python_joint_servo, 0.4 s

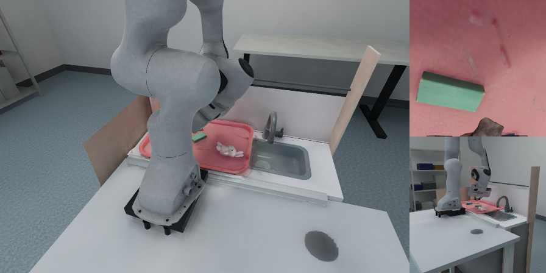R joints -9 2 1 -172 73 147 67, 229 4 84, 1 53 -85, -98 19 11, 29. Camera -404 -233 541, 76 26 -60, 32 -95 0
arm.servo_j([-0.166, 0.032, 0.009, -3.006, 1.279, 2.560, 1.178])
arm.gripper.move(0.029)

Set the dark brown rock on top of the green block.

arm.servo_j([-0.165, 0.010, 0.011, -3.013, 1.511, 2.514, 1.086])
arm.gripper.move(0.026)
